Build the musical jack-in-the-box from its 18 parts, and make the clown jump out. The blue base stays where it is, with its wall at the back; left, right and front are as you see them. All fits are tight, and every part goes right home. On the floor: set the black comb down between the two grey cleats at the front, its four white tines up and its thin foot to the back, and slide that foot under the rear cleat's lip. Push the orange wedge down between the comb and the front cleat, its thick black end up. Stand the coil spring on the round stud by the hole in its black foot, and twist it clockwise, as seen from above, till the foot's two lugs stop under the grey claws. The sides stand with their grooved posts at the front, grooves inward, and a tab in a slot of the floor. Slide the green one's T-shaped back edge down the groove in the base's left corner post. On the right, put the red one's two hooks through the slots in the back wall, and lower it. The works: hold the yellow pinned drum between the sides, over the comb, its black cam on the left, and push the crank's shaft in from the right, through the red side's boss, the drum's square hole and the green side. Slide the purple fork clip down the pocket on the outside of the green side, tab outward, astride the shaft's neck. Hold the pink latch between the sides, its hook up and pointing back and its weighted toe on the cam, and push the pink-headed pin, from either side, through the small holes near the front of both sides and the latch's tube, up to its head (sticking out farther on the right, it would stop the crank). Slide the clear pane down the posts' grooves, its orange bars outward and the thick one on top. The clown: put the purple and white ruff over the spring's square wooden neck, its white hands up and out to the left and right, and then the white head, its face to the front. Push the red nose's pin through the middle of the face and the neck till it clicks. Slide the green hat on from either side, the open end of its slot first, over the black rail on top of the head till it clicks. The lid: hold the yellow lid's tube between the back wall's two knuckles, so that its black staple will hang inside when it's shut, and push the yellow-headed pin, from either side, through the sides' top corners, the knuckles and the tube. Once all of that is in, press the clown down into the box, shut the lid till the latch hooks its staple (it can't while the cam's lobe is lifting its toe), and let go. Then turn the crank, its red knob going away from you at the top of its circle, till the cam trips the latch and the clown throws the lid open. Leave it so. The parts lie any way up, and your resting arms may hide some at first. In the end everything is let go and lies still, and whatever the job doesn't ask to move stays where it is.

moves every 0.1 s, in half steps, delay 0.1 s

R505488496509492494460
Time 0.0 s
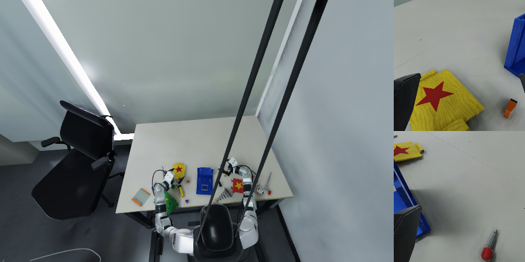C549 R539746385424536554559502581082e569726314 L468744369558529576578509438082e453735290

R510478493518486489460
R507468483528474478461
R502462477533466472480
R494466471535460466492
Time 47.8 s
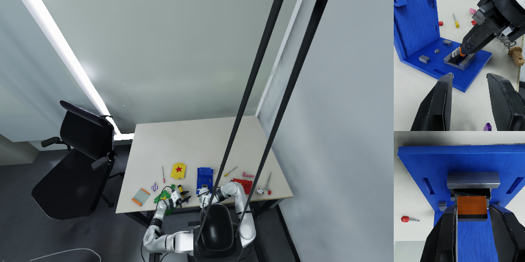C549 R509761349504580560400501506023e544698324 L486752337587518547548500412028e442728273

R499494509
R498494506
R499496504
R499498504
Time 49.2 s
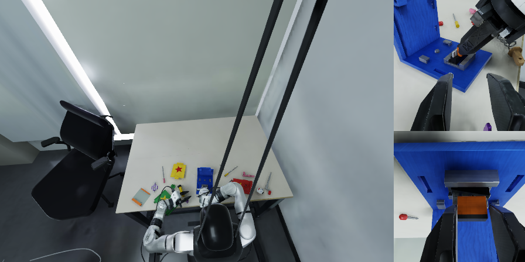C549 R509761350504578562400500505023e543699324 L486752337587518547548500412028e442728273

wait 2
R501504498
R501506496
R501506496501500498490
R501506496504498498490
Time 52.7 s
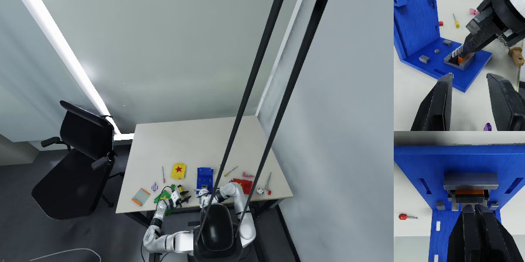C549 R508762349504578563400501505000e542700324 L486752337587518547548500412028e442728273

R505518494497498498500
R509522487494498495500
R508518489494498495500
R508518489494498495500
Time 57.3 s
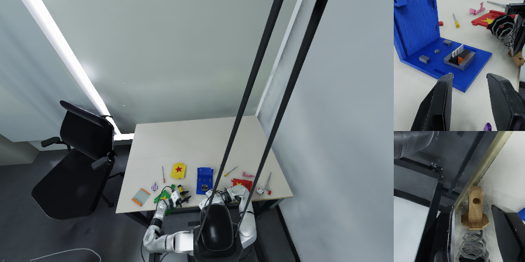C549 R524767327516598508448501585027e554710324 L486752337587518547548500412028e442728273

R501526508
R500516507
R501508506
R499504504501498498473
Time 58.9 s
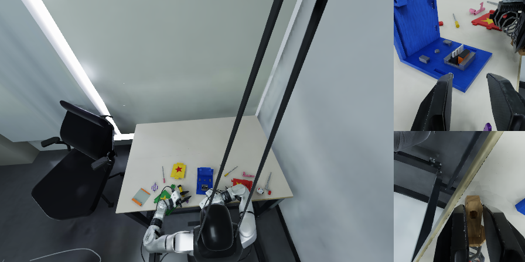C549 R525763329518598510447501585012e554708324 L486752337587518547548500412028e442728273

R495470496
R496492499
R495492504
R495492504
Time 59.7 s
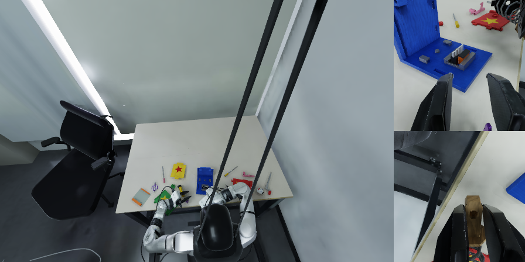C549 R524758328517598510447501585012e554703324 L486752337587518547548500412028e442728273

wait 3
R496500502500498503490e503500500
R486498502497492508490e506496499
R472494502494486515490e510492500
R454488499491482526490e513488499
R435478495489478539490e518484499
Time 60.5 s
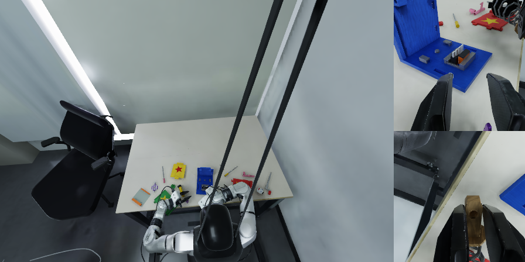C549 R521757328511599508443500582012e555702324 L486752337587518547548500412028e442728273

R415466488487476552490e521482498
R396448479485476565490e522480496
R387428472483480574490e521480495
R384408470482484579490e521480495
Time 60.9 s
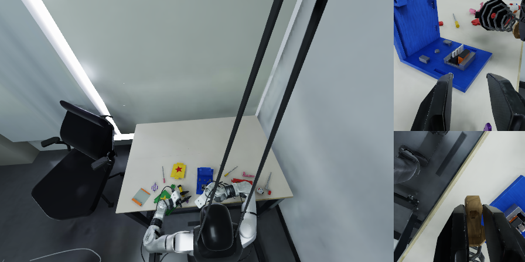C549 R507751327479598501435486575012e558698324 L486752337587518547548500412028e442728273

R391392470482488579490e518482496
R406388473486492574490e515484496
R426398479488494561490e512488497
R453426486492498541490e507492497
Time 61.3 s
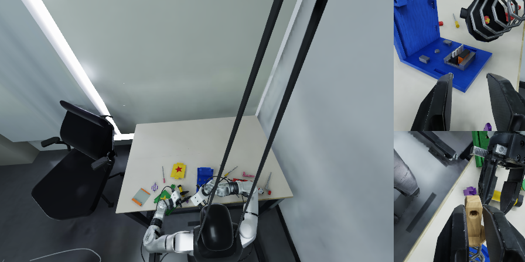C549 R490734322440580490441465573012e561695323 L486752337587518547548500412028e442728273

R476458495496500522490e504496498
R490480500497500510490
R494490501
R496492502
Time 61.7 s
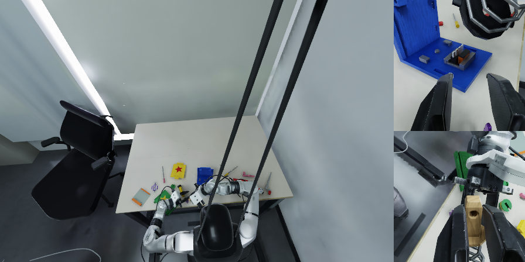C549 R486728321431571488446460574012e562695323 L486752337587518547548500412028e442728273

R497494500
R497494500
R499496502
hold
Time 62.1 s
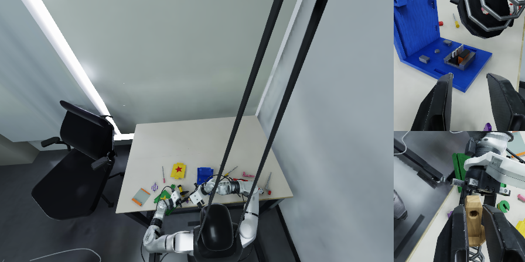C549 R485727321430571487446460574012e562695323 L486752337587518547548500412028e442728273

hold
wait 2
R497500500500502503490e500502500
R493500507499504509490e503506500
R483498513497510518490e506514499
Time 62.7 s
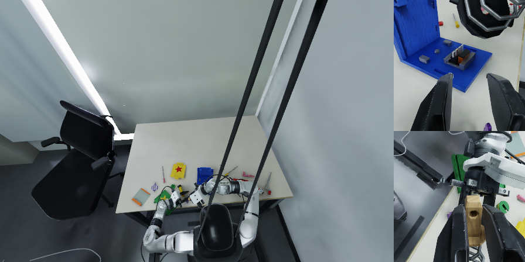C549 R485727321429569488447459575012e563695323 L486752337587518547548500412028e442728273

R476498522493514527490e507522500
R472498532491522536490e511530498
R472494542488528543490e514536498
R477490552486536549490e516540495
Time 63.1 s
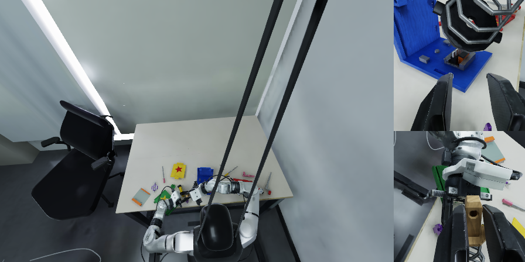C549 R481726326417555493463455581012e564700323 L486752337587518547548500412028e442728273

R485488565484544553490e517542493
R499488576484550555490e517542490
R515492585482558556490e519544487
R533498591481564553490e519544484
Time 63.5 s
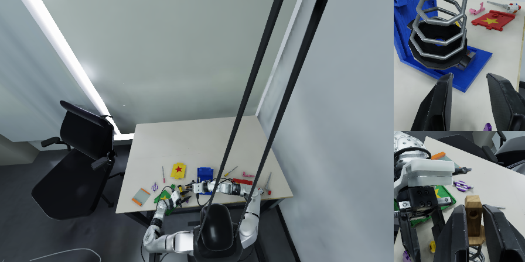C549 R480725339405527516503458591012e568707321 L486752337587518547548500412028e442728273

R550504591481566550490e517542483
R567512588481568546490e519538481
R582522582481566540490e517536480
R585528567480562535490e515532479
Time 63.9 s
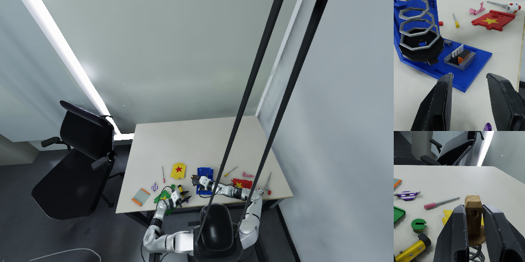C549 R490728356416505553551477583012e571715318 L486752337587518547548500412028e442728273

R584532554483558530490e513528482
R575530540486548522490e511522485
R560526526490536517490e508516489
R536516511493522510490e505510494
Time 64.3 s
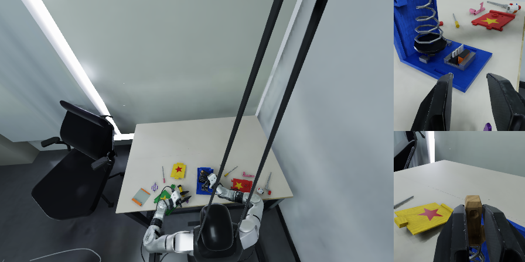C549 R505734367439500579579495561012e573720315 L486752337587518547548500412028e442728273

R514506501496510505490e502504497
R499502494
R496500492
R493500493
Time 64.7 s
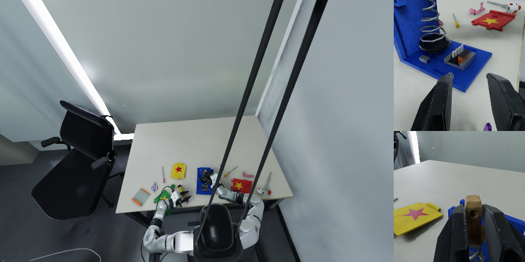C549 R509736368446500584584498554012e574721314 L486752337587518547548500412028e442728273

R493500493
R493498493
R493498493
R496500495
hold
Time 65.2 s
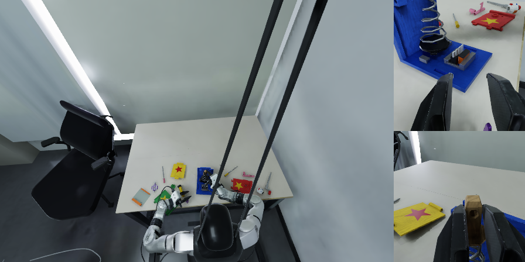C549 R508735368445500584584499555012e574721314 L486752337587518547548500412028e442728273

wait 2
R500504500
R501508498
R503512500
R503516500
R500510500
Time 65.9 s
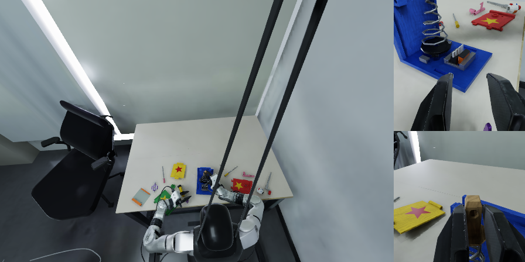C549 R509737367446501584584500554012e574722313 L486752337587518547548500412028e442728273

R500504500
hold
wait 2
R498504499
R500508500
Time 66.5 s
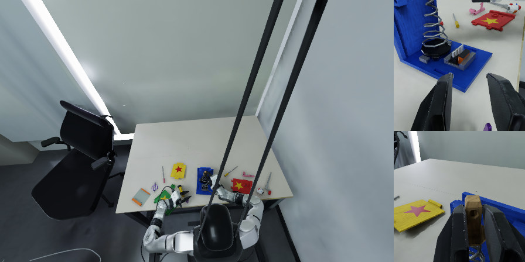C549 R509738367445500584584500555012e574723313 L486752337587518547548500412028e442728273

R500510500
R498510499
R498508499
R498510499
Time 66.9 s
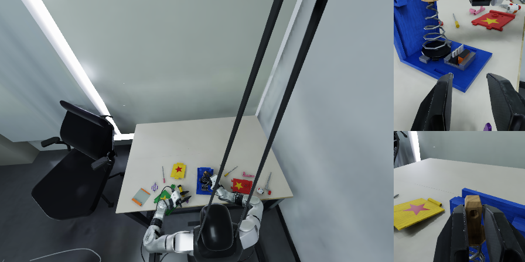C549 R509739367445500584584499555012e573723313 L486752337587518547548500412028e442728273

R498508499
R498506499
R498506499
R498506499
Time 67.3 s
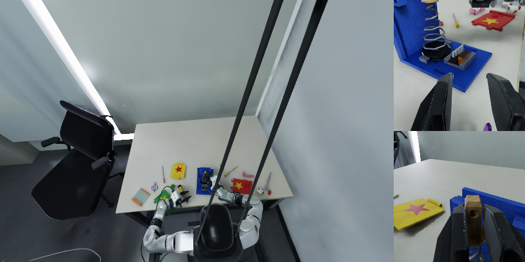C549 R509739367445500584584499555012e573724313 L486752337587518547548500412028e442728273

R498506499
R498506499
R498506499
R500504500
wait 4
R503502500500514500490
R503502500502528501490
R503500500502540501490
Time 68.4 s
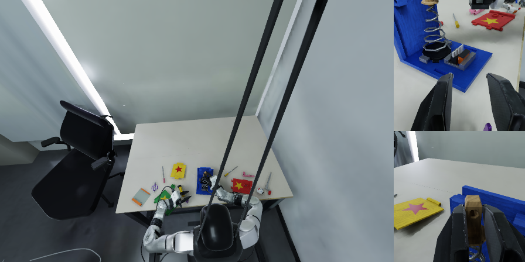C549 R509740367449500586586499551012e572725313 L486752337587518547548500412027e442728273

R504500501502544501490
R506498502500546500490
R506498502500544500490
R506498502500542500490
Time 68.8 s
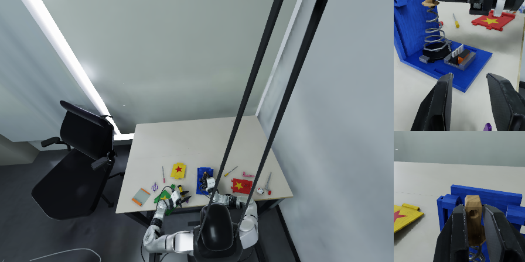C549 R509740367473500596596499527012e565728314 L486752337587518547548500412027e442728273

R508498503500542500490
R508498503500540500490
R507498500500538500490
R507500500502532501490
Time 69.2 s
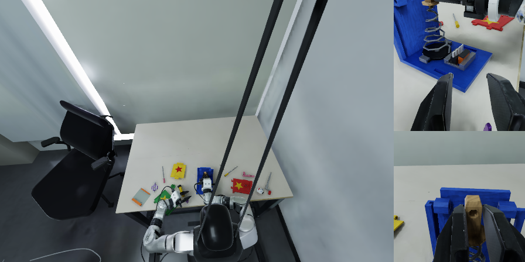C549 R510740368497500600600499503012e556731314 L486752337587518547548500412027e442728273

R504498501502526501490e466518485
R504498501501514498490e482516487
R506496502501508498490
R500496500
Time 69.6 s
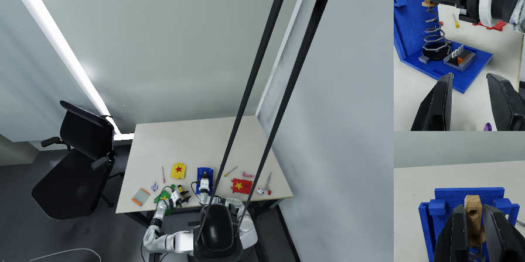C549 R510740367510500600600499490012e551733312 L486752337587518547548500412027e442728273

hold
hold
R500498500502500501514
R500500500500498500509
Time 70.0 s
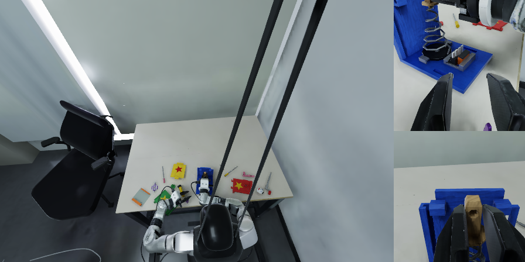C549 R510740367510499600600499490013e551733312 L486752337587518547548500412027e442728273

R499502492500498500506
R496500482
R493500473e502522480
R492500470e502526474
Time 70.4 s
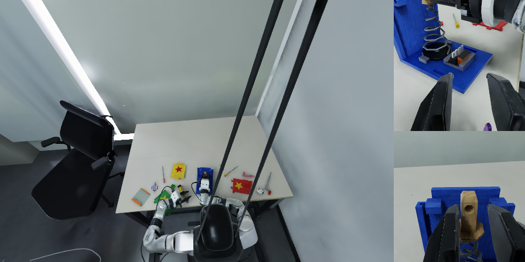C549 R510741366510500599599498490021e551734311 L486752337587518547548500412027e442728273

R495494476
R493486485
R492492484
R494498481e498520476
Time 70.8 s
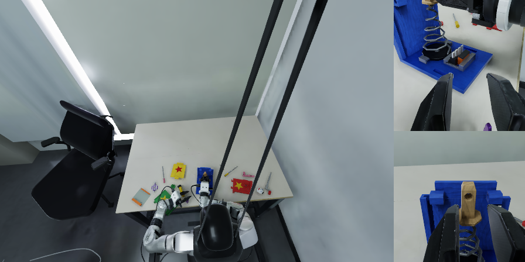C549 R510741363510499599599498490021e552737308 L486752337587518547548500412027e442728273

R492500480e497524470
R494496481
R494488491
R493494493
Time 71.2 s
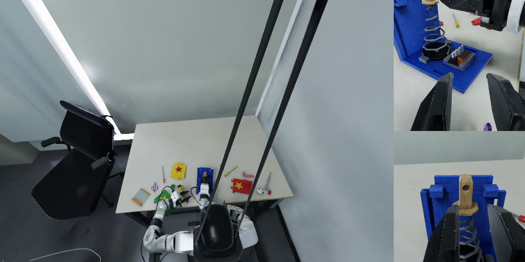C549 R510741360511500599599498489021e552740305 L486752337587518547548500412027e442728273

R494498495e497508488
R494498495e497508488
R495496496
R494494498
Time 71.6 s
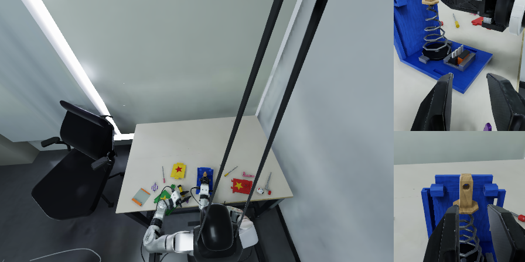C549 R510741359511500599599498489021e551741303 L486752337587518547548500412027e442728273

R495496496
R495498496
R497500498
hold
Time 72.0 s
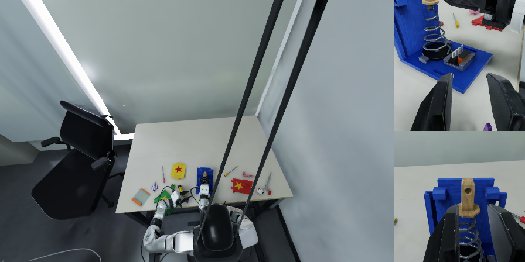C549 R509740359510499600599499490021e551741303 L486752337587518547548500412027e442728273

hold
hold
hold
R502492501510494497521 L491494499499488502500
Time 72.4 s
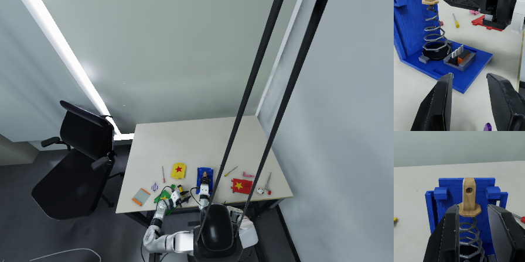C549 R509740359510499600600499490021e552741303 L486752337587518547548500412027e442727272

R502480501521488495521 L480488498498478506500
R502464504535478489511 L465488487495464514500
R500450503543470485500e543494502 L459488482496456522500
R500444500546464477500e554488507 L455500470498454530500
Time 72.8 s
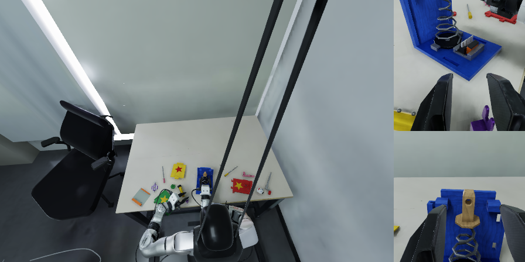C549 R510737360501485599600494498041e556740304 L481752334577527559561501420027e440721267

R501440498546464474500 L455502467504458535500
R502444497542464469500 L451516459507462542500
R500452493539464467500 L448524452509468546500
R499460487534466463500 L447526447511474550500
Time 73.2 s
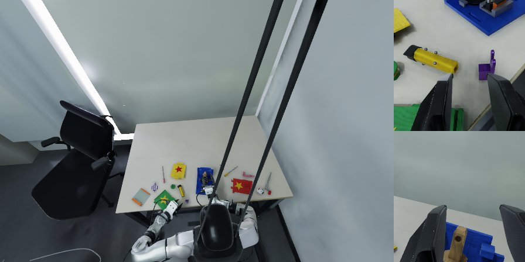C549 R511729360475463589595473516041e566736306 L470758325549546574578515439027e437706260

R501466486532468459500 L443530439510476551500
R501474481530470455500 L444530434507480555500
R501480481527472453500 L445530430508482557500
R502490480524474450500 L449530428508486560500
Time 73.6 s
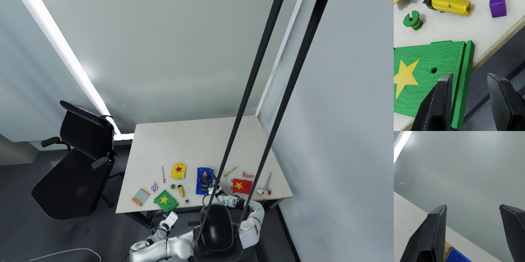C549 R512724358447458574580445525041e576728308 L460764313521556581577542451027e438699258

R505498479522476449500 L454530424508488560500
R508508479520478448500 L465530425506492559500
R511512481519480447500 L472526433506492559500
R514520481517482446500 L483518448513496557500
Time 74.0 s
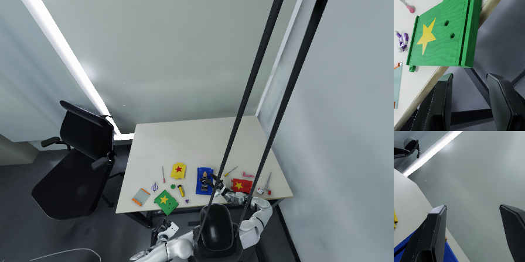C549 R513725354425470559553420527041e583718307 L451767304494551586560571462027e440702250

R519524484517486443500 L491514459516496556500
R522532486515486442500 L501506478523500554500
R528536488515488442500 L507506487524502552500
R536540491512490442500 L515506503528506550500
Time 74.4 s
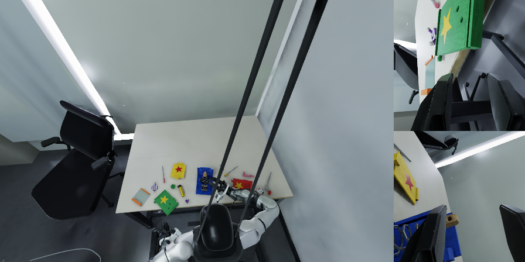C549 R516731350413495548518404522041e588710305 L448767302477531592534591478027e445711243

R539542491511492441500 L521510512529508548500
R548544498510494438500 L522518514523510539500
R552546500510496438500 L521524512515510533500
R561546505507498439500 L517522500506508519500
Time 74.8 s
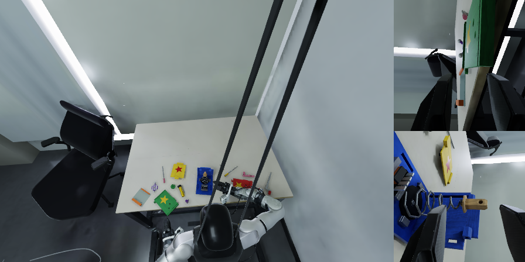C549 R522740347413525542480403517041e591703302 L450767307475505597508600497027e449724242

R566546504507498439500 L514516491499504509500
R577544509507502439500 L512512484494504501500
R579540508507502439500 L512510487
R586536511506504438500 L512510487
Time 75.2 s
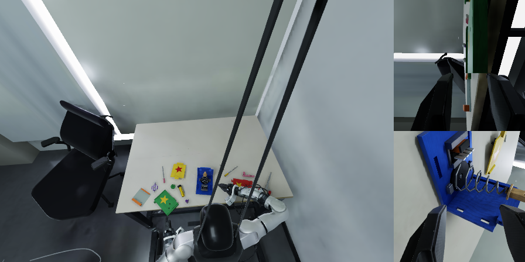C549 R534749346427555541445418512041e593699300 L450768308476500597502600500027e451727243

R592532513506504438500 L511510488
R598526515506506438500 L509506491
R603522515506508438500 L506504495
R607512519507510439500 L504502495
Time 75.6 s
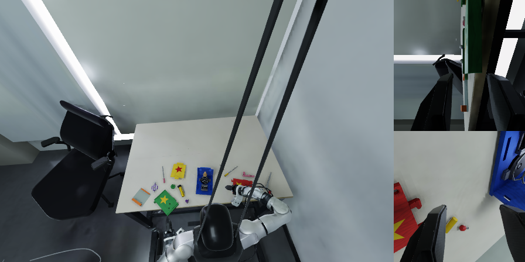C549 R549756347453577543418444510041e593695297 L451769307477502597502600498027e451727242

R610506518509512437500
R615498519509514437500
R617490519509514437500
R600484518508514449500
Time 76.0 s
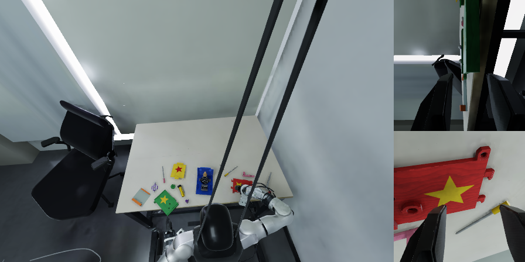C549 R567758348487588546403479512041e594693296 L452769307477503597502600498027e451727242

R584484514506512458500
R553486512506510475500
R532488511505508489500
R517490510505506496500
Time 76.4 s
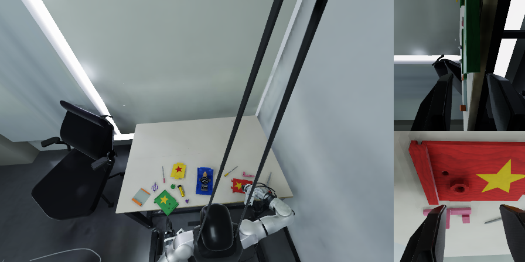C549 R577758349507587548401500515041e594693295 L452769307477503597502600498027e451727242

R514490508504506498500
R514490508503506500500
R511490508504506501500
R508492506
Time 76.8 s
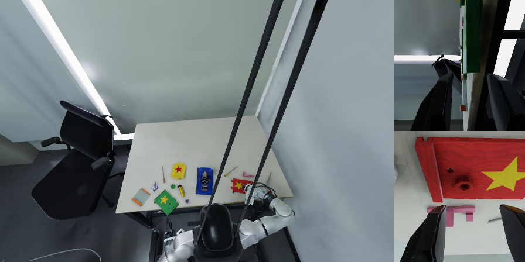C549 R578757350509587549401502516041e594693295 L452769307477503597503600498027e451727242

R504494505
R500496503
hold
hold
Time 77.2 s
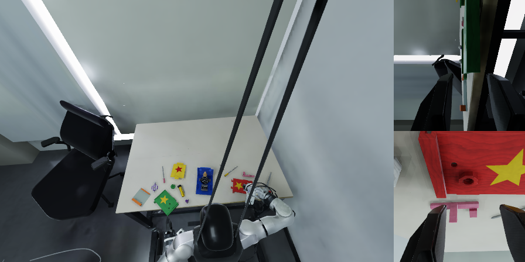C549 R579756350510586550401501517041e594692294 L452769307477503597503600498027e451727242

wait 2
L496502522
L494504545500498500500
L491506550
L487508538
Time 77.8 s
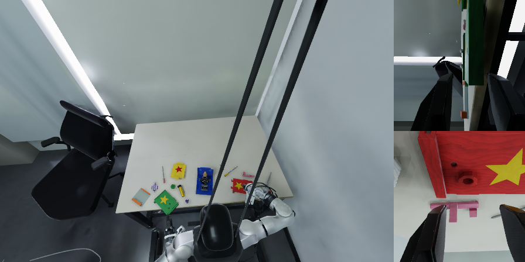C549 R579756350510586550402501517041e594692294 L452769312478501598503600499027e451729244

L487506525
L489504519
L491502513
L490500507
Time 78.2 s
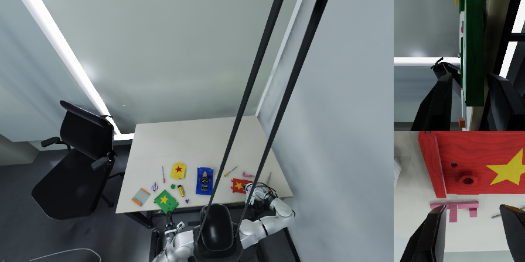C549 R579756350510586550402501517041e594692294 L451770316478503597503600498027e450731247

L492500504500498500473
L492498504502498501473
L492498504502498501487
L493498503500498500489
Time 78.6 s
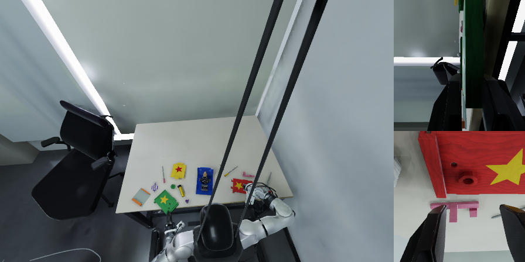C549 R579756350510586550402501517041e594692294 L451770316477503597503600498013e450731247

L495498504500498500489
L498498503500500500489
L499490502
L500484500
